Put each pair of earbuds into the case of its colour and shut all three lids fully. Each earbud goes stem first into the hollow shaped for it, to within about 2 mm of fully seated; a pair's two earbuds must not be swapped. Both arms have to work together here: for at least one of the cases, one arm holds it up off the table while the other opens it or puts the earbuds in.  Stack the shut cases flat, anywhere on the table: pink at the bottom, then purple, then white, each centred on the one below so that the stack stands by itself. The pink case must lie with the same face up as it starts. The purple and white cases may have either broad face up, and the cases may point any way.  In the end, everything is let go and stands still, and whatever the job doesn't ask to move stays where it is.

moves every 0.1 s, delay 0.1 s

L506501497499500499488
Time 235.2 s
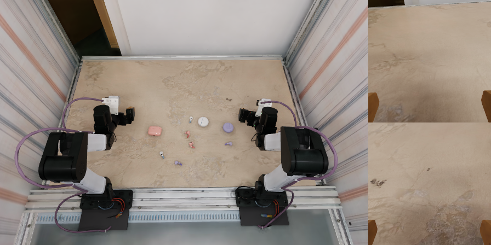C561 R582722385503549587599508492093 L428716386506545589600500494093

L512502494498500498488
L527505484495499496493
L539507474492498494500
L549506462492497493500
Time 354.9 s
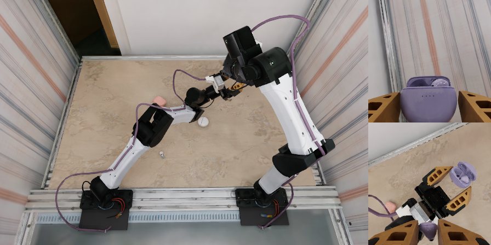C561 R545642378505572569590527465015 L557671392583448520534518408049

R540538552498533498500 L498495496503499497490
R530546539494523494500 L498495495503499497490
R520531518495512494500 L498495496503499497490
R513519507496504494500 L498496495503499497490
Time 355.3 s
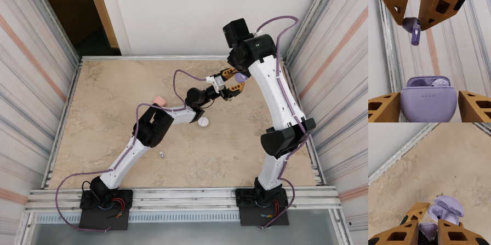C561 R555656394527578557575521437015 L557671392582447521534518408049

R510508502499502495500 L499496496502500497490
R509502501501501496500 L500498496
R508499501502502496500 L501500497
R508497502503502497500 L501501498
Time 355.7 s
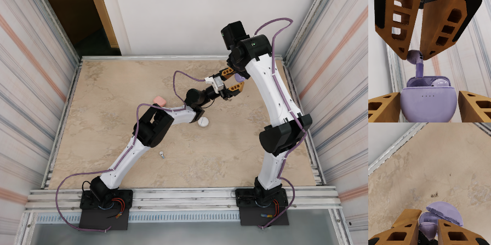C561 R556660394529579553574517435015 L556669391581444520536519409049

R508496502503501497500
R508496502503501497500
R507494502504501497500
R506491503505501498500
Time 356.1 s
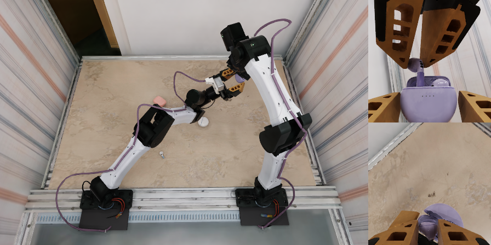C561 R557662394531580552574514434015 L557669391581444519535519409049

R503489502505500499500
R502489501504500500500
R501490499503500500500
R501492499
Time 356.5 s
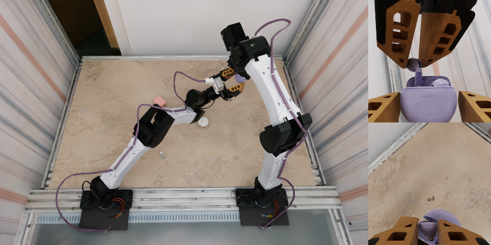C561 R558662395533578553574514434015 L557669391581444519535519409049

R500494499
R499496500
R499497500
R499497500
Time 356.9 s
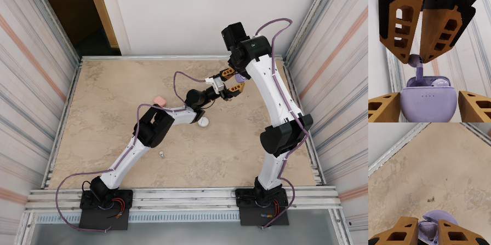C561 R558661395533578554574515434015 L557669391581444519535519409049

R499497500
R499497500
hold
hold
hold
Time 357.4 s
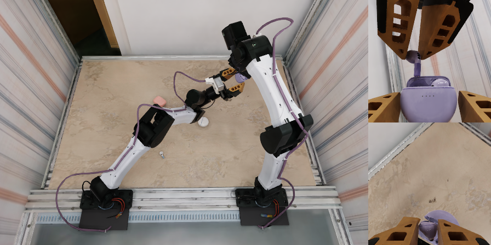C561 R558659395532577555574516434015 L557669391581444519535519409049

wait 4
R500504500
R501507500498500500500
R501508500
R501510500497500499500
R501511500497500499500
R501513501496500499500
R501515501496500499500
R501516501495500498500
R500518501495500498500
R499518501494499498500
R499518500494499498500
R499518501495499498500
R499518501495499498500
R499518501495499498500
R498515501496499499500
R498514501496499499500
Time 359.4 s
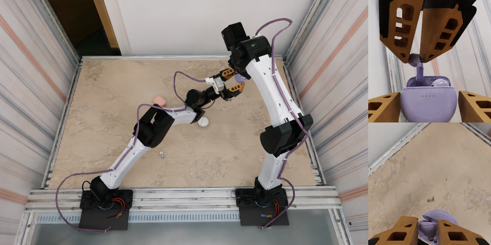C561 R559661395533578554574514434015 L557669391581444520535519408049

R498511502497500499500
R498507503
R498507503
R498506503
R498506502
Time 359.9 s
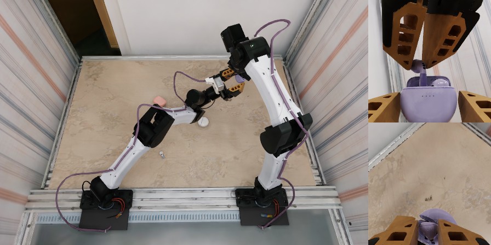C561 R559663394534578552574512434015 L557670391581444520535519408049

R499505502
R499503501
hold
hold
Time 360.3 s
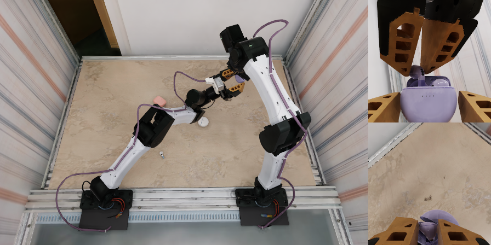C561 R558664395534579551574511434015 L557670391581444520535519408049

hold
R499501500499500501500 L501500499
R498502499499499502500
R498501499 L499499502500498500490
R498500499 L497498505499497499490
R498500499 L497497506498496498490
R498499499 L497497506498496498490
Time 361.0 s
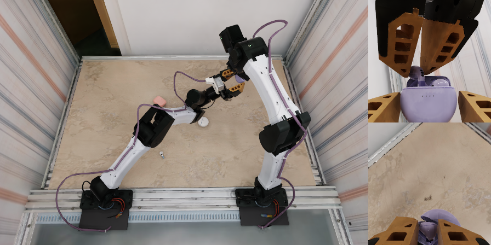C561 R558664395534579551574511434015 L557670391581445520536518408049

R498499499 L497497505499496498490
R499499498 L497498504499497499490
R500499498500500500500 L498498503
R499500498499500501500 L498498503
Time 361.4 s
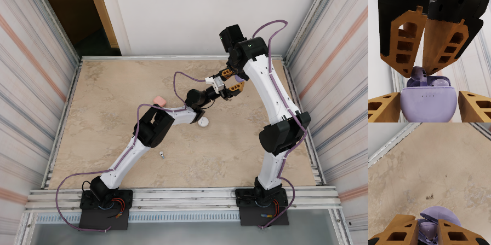C561 R557665395532580551575512434015 L557670392580444522537518409049

R498501497499499502500 L498498503
R497501497 L498498503
R497501497498499502500 L498498502
R498502496 L499499502
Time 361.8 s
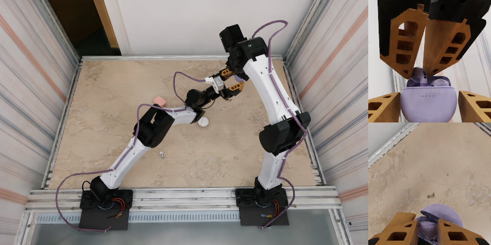C561 R557665395531580551575513435015 L556670392580444523538517409049

R498502496
R498503496
R498505497497499500500
R497506497497499500500
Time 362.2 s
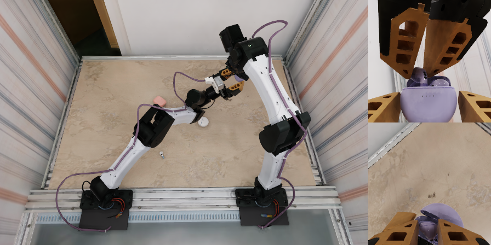C561 R557665396530580552575513435015 L556669393579444523538517409049

R497508497496499500500
R497509497496499500500
R496510496495499499500
R496511496495499499500 L500498499
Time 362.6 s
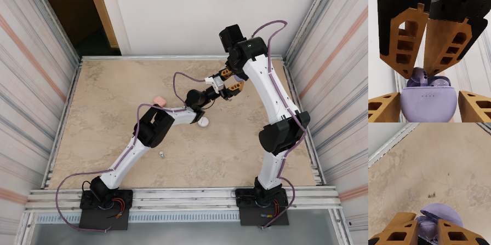C561 R556665396530580551575513435015 L556670393579444524539516409049

R496512496495499499500 L500497499
R498511496495499499500 L500497499
R498509496496499499500 L500496498
R498509496496499499500 L500497498
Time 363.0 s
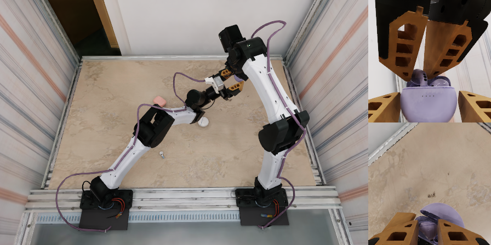C561 R556666396530581551575513435015 L556670393579444525539516409049

R498509496496499499500 L500496498
R498509496496499499500 L500497498
R498508495496499499500 L500496499
R498506496496499499500 L500496499
R498505496497499500500 L499496499
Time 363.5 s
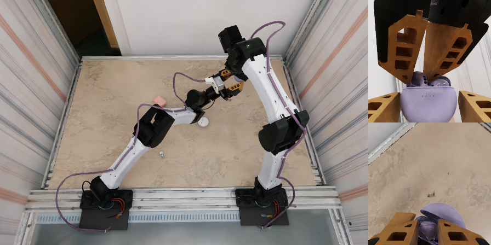C561 R556667396531581550575512435015 L556671393579445525539516409049

R498505496497499500500 L500496498
R500500500500500500500 L500500500500500500490
hold
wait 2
R500500500500500500514
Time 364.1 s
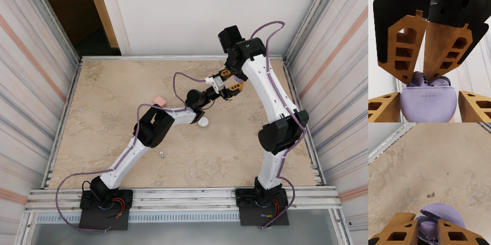C561 R556667396531581550575512435015 L556671393580445525539516409049

R500500500500500500507
hold
L499497499
R500498501 L498497499
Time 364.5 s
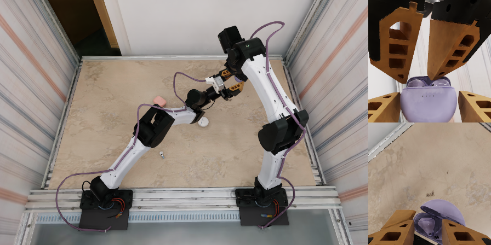C561 R556668396531581549575511435023 L557671393580446525539515409049

R500498501 L498497499
R500498501 L499497499
R500498501 L499497499
R500498501 L499498499
R501496501 L498497499
R502493501502500501500 L499498499
R503489501504501501500 L499498499
R504484501505501502500 L499498499
R505484501505501501500 L498497500
R505484501505501501500 L498497500501499498490
R506482500506502504500 L497499497502502503490
R507479500507503507500 L496502494504505508490
R498490496503507525500 L486514478507516522490
R489499492500511542500 L477521463511527534490
R485504487495517555500 L461519456510532536490
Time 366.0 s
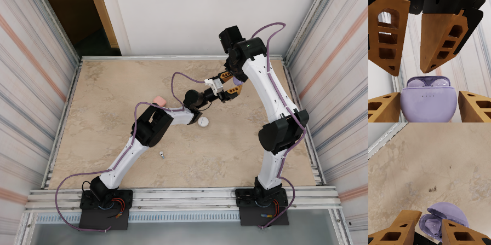C561 R555670395523586546573516434023 L554675390587454519532521407049

R480503484492520562500 L453516452508533533490
R478496485491522562500 L461509462504523522490
R477491484490522561500 L474508475500513514490
R477481485490522559500 L489511490496505508490
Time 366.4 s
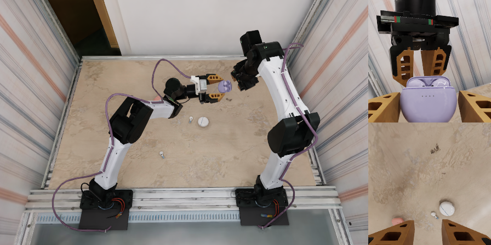C561 R553679388485595529542532415023 L539674382597477497505534406049

R477473485489522559500 L497513499494501505490
R478471490489519552500 L500512501494501504490
R480474493489516546500 L501510500495501504490
R487487500494508525500 L501509500495501504490
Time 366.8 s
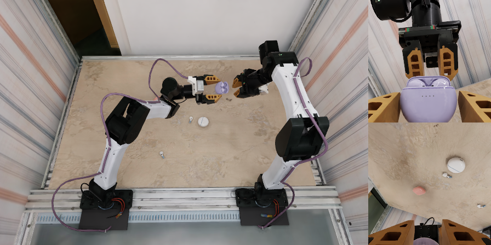C561 R549681382447583519505525403023 L537675381598478496504535406049

R496500504499503507500 L501510500495501504490
R500497507504500500500 L501510500495501504490
R502497508504501499500 L501510500495501504490
R503497508504501500500 L501509500495501503490
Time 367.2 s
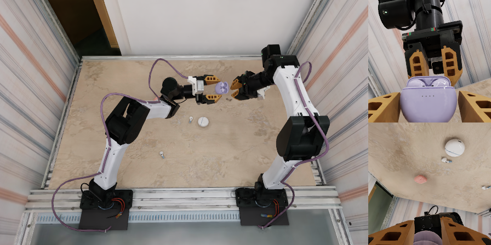C561 R548682381438577516498519402023 L537675381598479496503534406049

R503497508504501500500 L501506499497501503490
R503497508504501500500 L500503499
R503497508504501500500
R503497507504501500500 L500498498
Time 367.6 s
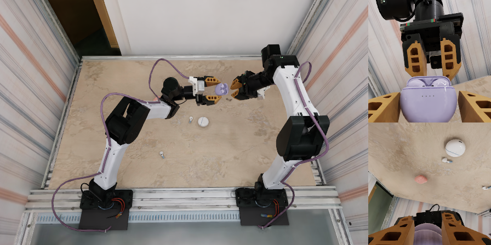C561 R548682381438577517498520402023 L538678381598482497502530405049

R502497505503501500500 L500497497
R501498503 L500496497
R501498501 L499496498
L499497499
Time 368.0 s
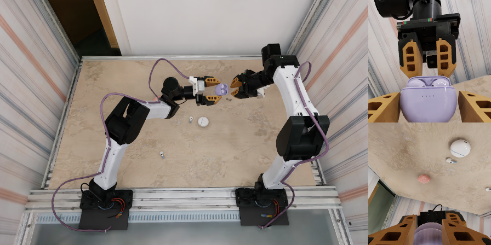C561 R548682383438577519498523403023 L538678381598482496502530405049

hold
hold
hold
hold
R497497498503497499484
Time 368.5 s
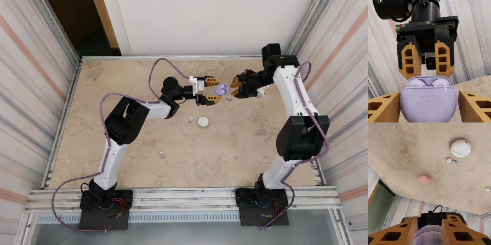C561 R548681383438576519498523403023 L537677380598482496501530405049

R494495496505493498484
R490493495505493498492
R488490495505494499500
R487489495504495499500
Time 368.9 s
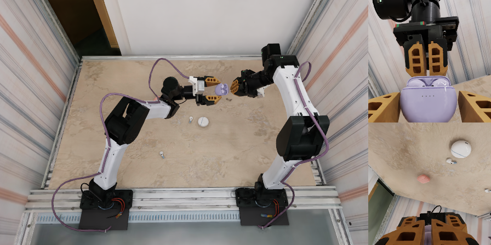C561 R547682382438577519500524403003 L537677380598482496501530405049

R488487495505496500500
R492486496505497500500
R494484496506497500500
R494480495507497500500
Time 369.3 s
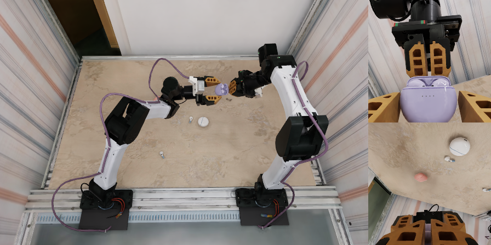C561 R545682382438577517503524403003 L537677380598482496501530405049

R493477494508497500500
R492474493509497500500
R491472493509497501500
R486473493509495501500
R481475494508493502500
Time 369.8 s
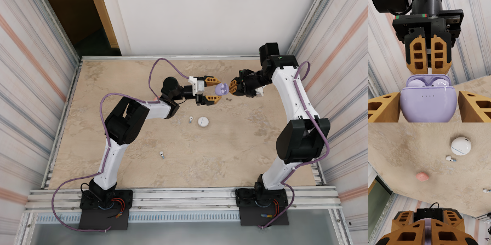C561 R545679381439577520503527404003 L537677380598482495501531405049

R481478495507494502500
R483479496506494503500
R490477495507496503500
R497473496508498503500
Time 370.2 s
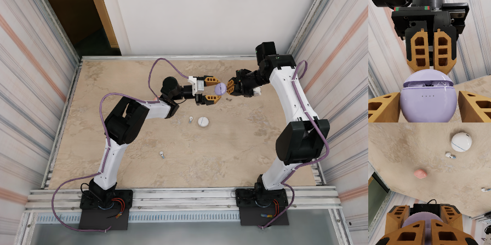C561 R542678380439577519506529404003 L537677381598482496502531405049

R498473496508499503500
R497474496508498503500
R496477496507498503500
R496480497506498503500
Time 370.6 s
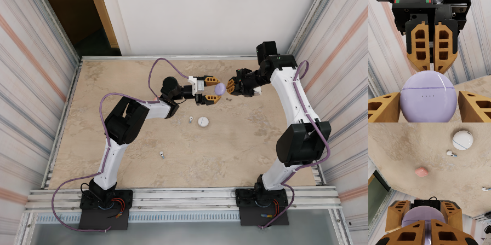C561 R542676380439577521506531405003 L537677381598482496502531405049

R496481498506498503500
R496481498506498503500
R496482498505498503500
R496486499504498502500
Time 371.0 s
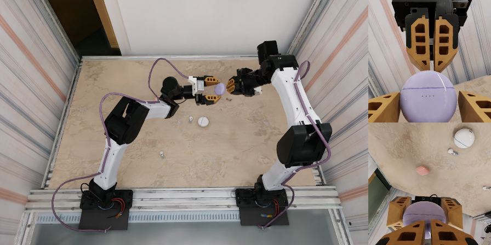C561 R542674379438576522506533406003 L537677381598482496502531405049

R497493499
R498499499
R500502499
R500502499
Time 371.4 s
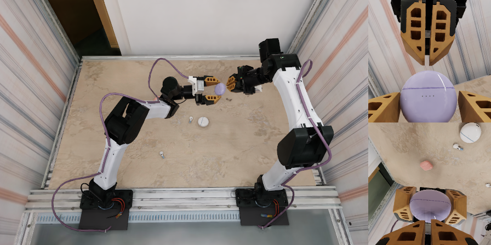C561 R541671379437574524507536407003 L537677381598482496502531405049

R500502499
R500502499
R500502499
R500502499
hold
R501502500
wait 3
R502498500501501500500 L500500500
R505495499502502500500 L500500499500501499490
R510488497504503500500 L496502507497497501490
R516481494506505500500 L491505515495493503490
R516479494507505500500 L476517534487482509490
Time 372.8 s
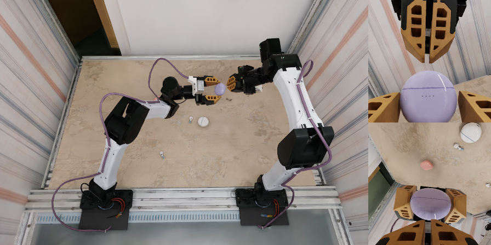C561 R542670379437573526506538408003 L537677381598482496502530405049

R513482494506504500500 L461528551480472514490
R508491496503503500500 L438537559476464519490
R505498498 L424544559475460522490
R504500499 L415550544476461524490
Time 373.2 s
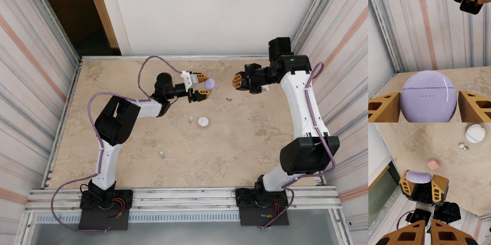C561 R546665378438572532503543410003 L525685394597497524524514404049

R503500499 L413553530477464525490
R503500499 L412555513478468525490
R503500499 L412555502478471525490
R503500499 L412556490478473525490
